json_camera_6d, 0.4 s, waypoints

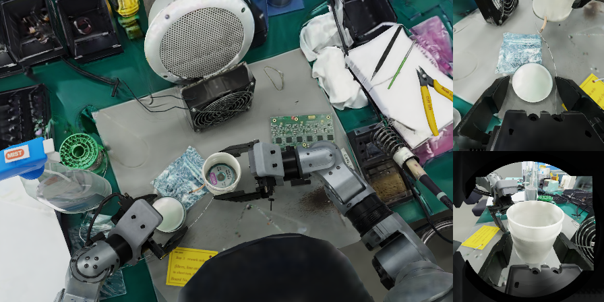R -14 43 659, -98 16 14, -12 -96 27, 59. L -104 113 700, 58 -36 73, 69 69 -21, 75. Camera 714, 0 -26 -96
{"right": {"position": [-0.014, 0.043, 0.659], "rotation": [-0.180, -0.245, -0.953, -0.122, -0.955, 0.269], "gripper": 0.059}, "left": {"position": [-0.104, 0.113, 0.700], "rotation": [0.431, -0.629, -0.646, 0.695, 0.689, -0.207], "gripper": 0.075}}

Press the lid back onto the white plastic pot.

{"right": {"position": [-0.014, 0.043, 0.659], "rotation": [-0.181, -0.245, -0.952, -0.122, -0.955, 0.269], "gripper": 0.018}, "left": {"position": [-0.104, 0.113, 0.702], "rotation": [0.446, -0.624, -0.642, 0.686, 0.699, -0.203], "gripper": 0.022}}
